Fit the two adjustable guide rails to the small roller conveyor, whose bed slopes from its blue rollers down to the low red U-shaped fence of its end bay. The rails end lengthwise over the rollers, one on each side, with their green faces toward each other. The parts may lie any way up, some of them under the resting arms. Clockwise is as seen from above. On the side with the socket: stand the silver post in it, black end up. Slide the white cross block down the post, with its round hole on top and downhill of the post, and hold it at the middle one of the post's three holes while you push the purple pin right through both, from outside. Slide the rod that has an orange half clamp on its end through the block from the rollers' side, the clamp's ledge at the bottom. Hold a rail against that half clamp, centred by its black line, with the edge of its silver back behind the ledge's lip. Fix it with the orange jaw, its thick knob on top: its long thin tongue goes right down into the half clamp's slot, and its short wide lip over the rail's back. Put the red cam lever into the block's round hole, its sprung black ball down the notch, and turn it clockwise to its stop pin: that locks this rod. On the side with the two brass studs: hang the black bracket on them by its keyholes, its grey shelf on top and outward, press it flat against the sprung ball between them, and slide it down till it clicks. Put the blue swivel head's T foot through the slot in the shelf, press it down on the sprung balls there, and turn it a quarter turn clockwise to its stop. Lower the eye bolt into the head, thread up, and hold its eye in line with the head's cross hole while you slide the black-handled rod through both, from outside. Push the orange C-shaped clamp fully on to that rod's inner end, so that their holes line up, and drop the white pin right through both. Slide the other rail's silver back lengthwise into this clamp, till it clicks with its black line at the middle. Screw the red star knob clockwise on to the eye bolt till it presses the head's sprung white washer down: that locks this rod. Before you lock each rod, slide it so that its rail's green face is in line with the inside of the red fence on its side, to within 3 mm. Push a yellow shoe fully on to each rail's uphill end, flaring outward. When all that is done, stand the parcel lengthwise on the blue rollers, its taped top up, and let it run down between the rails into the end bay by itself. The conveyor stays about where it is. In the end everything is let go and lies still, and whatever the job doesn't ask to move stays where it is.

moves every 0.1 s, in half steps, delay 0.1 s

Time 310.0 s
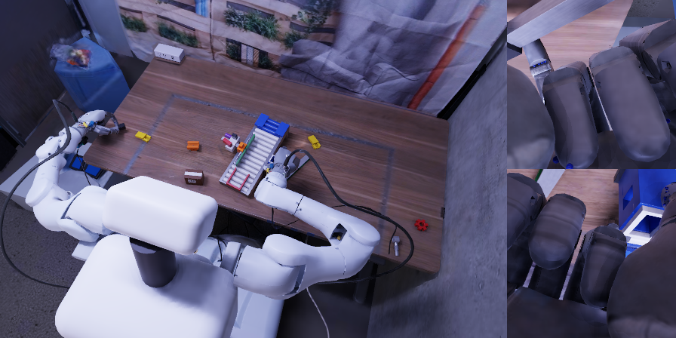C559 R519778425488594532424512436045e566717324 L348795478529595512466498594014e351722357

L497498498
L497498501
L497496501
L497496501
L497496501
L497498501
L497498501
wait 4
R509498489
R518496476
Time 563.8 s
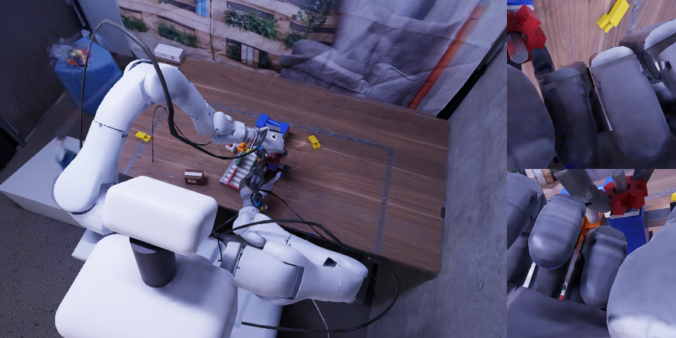C559 R513773412557478580564450441064e560733305 L515773425498594533593490534031e437645396

L503498506501536503490
L503498506501538503490
L504498505502540501490
L505500503502538501490e490538517
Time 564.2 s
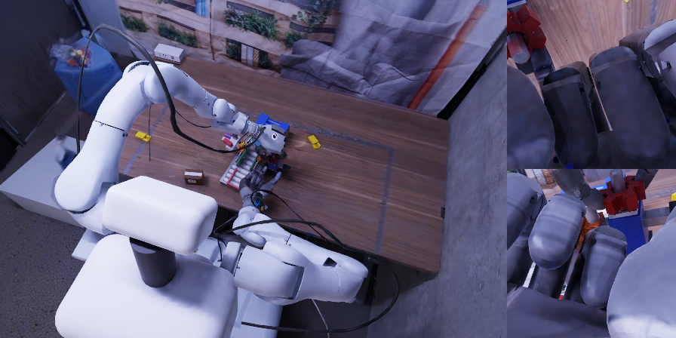C559 R513773412557478580564450441064e560733305 L515773426505594534600493506031e435649398

L505500503503538502490e489544519
L508498502500536500490
L509498500500538500490
L509500500502540501490
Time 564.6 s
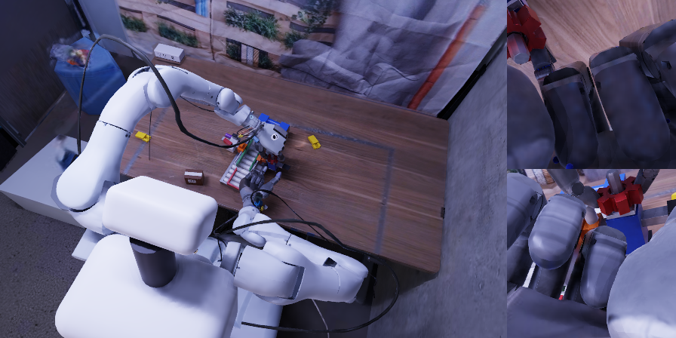C559 R513773412557478580564450441064e560733305 L515773426512593534597495478031e435656401

L509500500502524501490e503542506
L509500500e491522508
L510496499
L504498498
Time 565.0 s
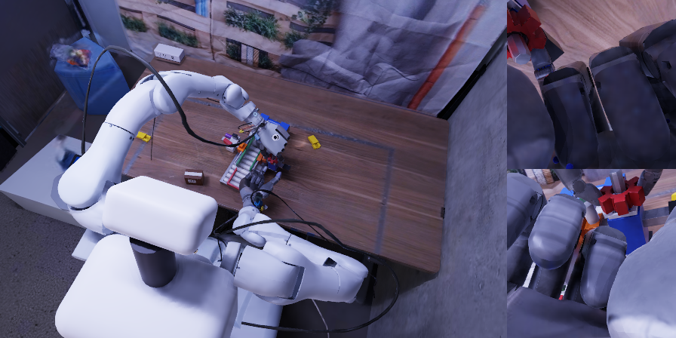C559 R513773412557478580564450441064e560733305 L516773426516593533593497464031e437662401

L503498499
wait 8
L503498499500500500528
L503498499500500500528
L503500499500500500522
L497502501500500500505
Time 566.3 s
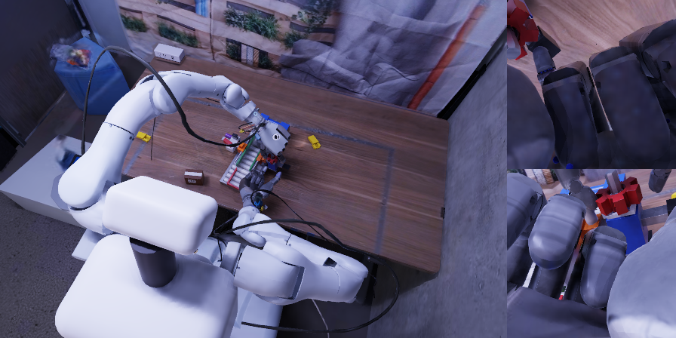C559 R513773412557478580564450441064e560733305 L516773426517593532593496465050e437662401

L496504500
L496504500
L494506499
L493504496
L492500493
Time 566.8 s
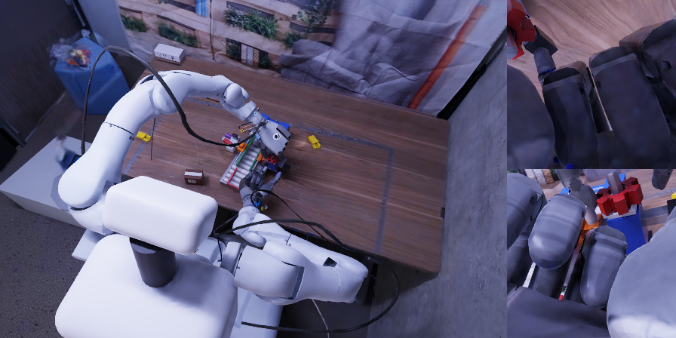C559 R513773412557478580564450441064e560733305 L517772426517593532593495465053e436662401

L490496490
L489490487e474482508
L488486481e469476510
L489480475
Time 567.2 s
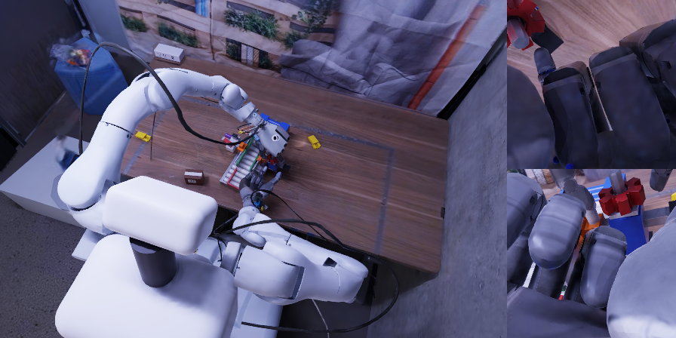C559 R513773412557478580564450441064e560733305 L515771425517593533593496464053e435660402

L491486483
L494496494
L497502501
L496504500
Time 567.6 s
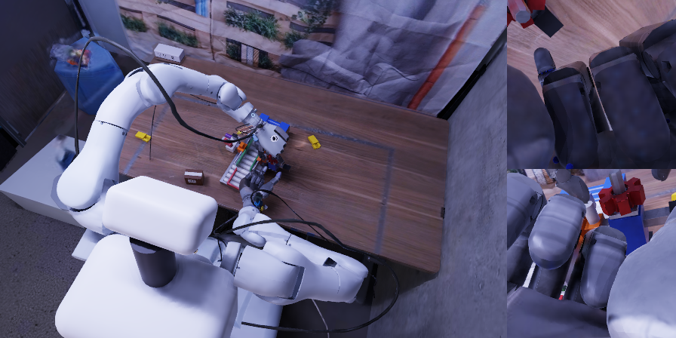C559 R513773412557478580564450441064e560733305 L515768422517593532593495465053e431656402

L496504500
L496504500
L496504500
L496504500
L496504500
L496504500
L496504500
L497502501
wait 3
R506504497504488498500
R512506495505478496500
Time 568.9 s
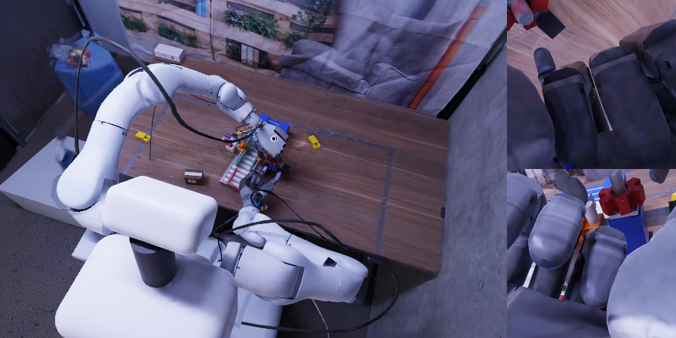C559 R513773412555477580565451442064e561731304 L514769422517593532593495465054e431656402

R518510492503474495500
R516506493504476498500
R515504495504484498500e535446495
R516506496504484498500e531448499
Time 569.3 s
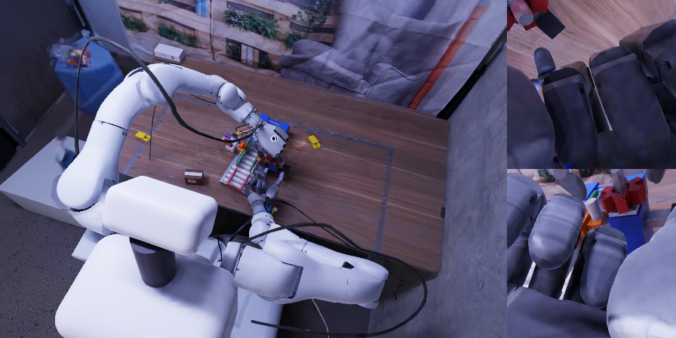C559 R515774411541474587572451451064e570721300 L514769422517593532593495465054e431656402

R514504499504478498500
R518506497502482497500
R513506498501492498500
R504502500
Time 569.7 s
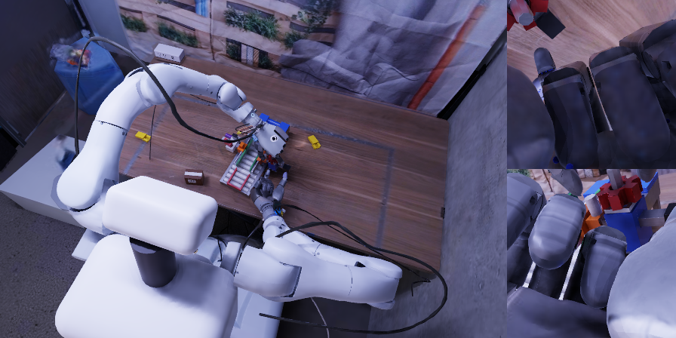C559 R518775410530471591577452459064e574713298 L514769422517593532593495465054e431656402

hold
hold
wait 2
L501478505
L505458512
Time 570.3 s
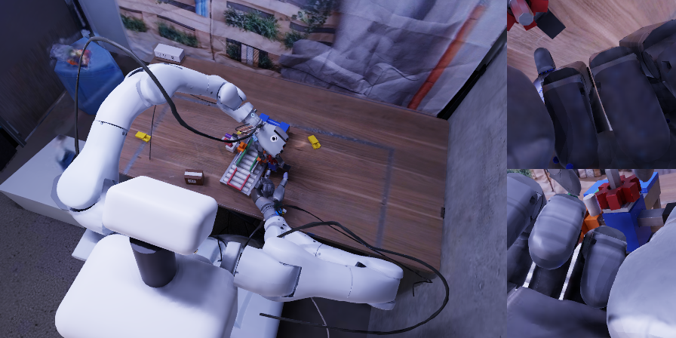C559 R518775410530471591578452459064e575712297 L514768422516593532593496465054e431655402

L511428518506508497500
L513412517512516495500
L512416511518524492500e479452493
L509426505523528488500e468454496
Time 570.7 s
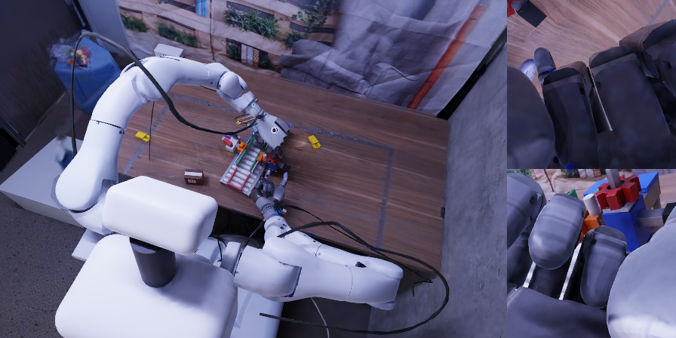C559 R518775410530471591578452459064e575712298 L514757424520591536590497457054e430649401

L509440496520514477500
L507448495516502468500
L499466495511492465500
L497476498506486465500e401504517
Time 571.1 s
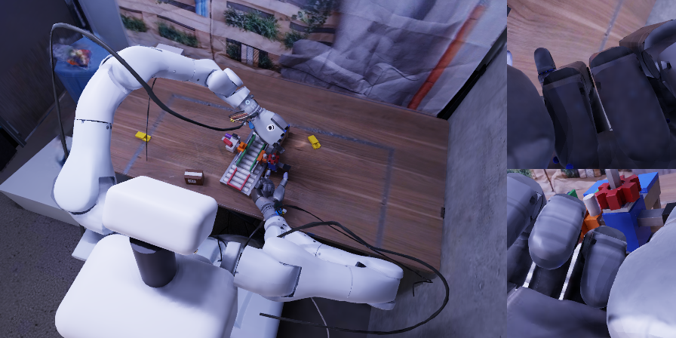C559 R518775410530471591578452459064e575712298 L516747424537581546585490449054e420642401

L493486496503480467500e405522517
L499490495498476467500
L498494492495474469500
L495500493493470473500
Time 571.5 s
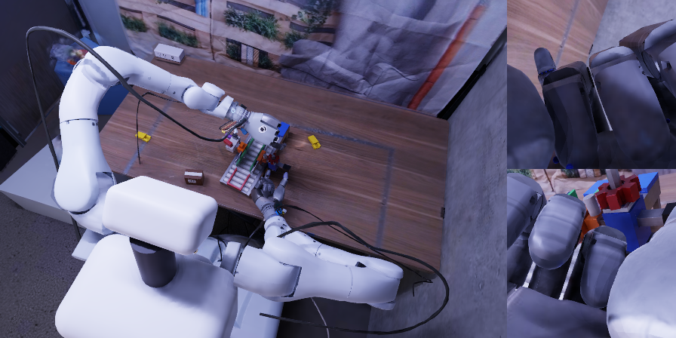C559 R518775410530471591578452459064e575712298 L516744425547569555587471461054e403645404

L495502493491468476500
L495504493489468480500
L497504494488468481500
L499506495487466483500
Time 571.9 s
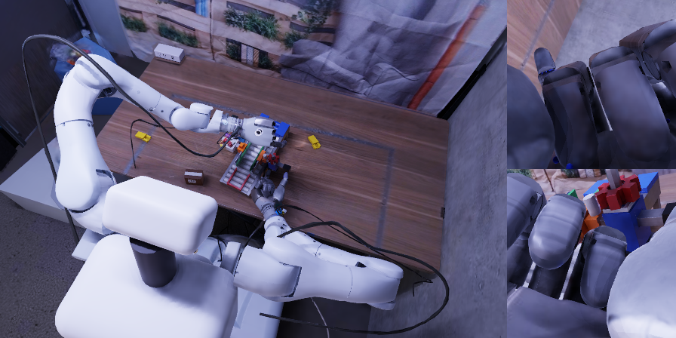C559 R518775410530471591578452459064e575712298 L516743424546565561588457479054e395652405

L499506493486466485500
L501504489486466485500
L501504489483468486500
L501506489483468486500
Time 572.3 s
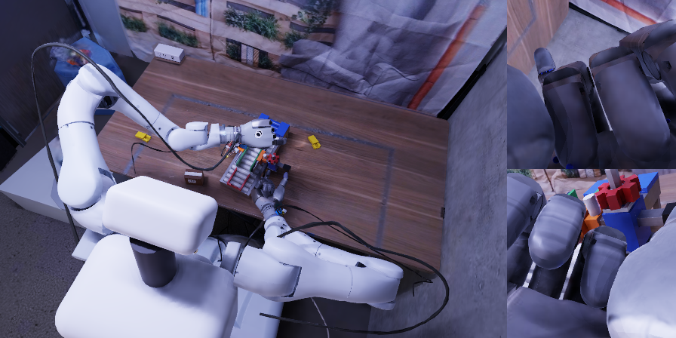C559 R518775410530471591578452459064e575712298 L515744425536566566584446508054e393661407

L501506494484466488500
L502510488481466489500
L506508485482468487500e527564506
L505510487483468490500e532566504
